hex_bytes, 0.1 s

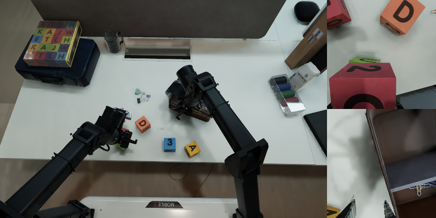R 95 764 365, -7 99 15, 62 -8 78, 27. L -172 764 242, 10 95 31, 95 0 -31, 44. Camera 895, 0 91 42, 100 0 0

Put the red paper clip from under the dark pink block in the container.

82177184D81A7DA83AAF17E17DD80C8008008008DA
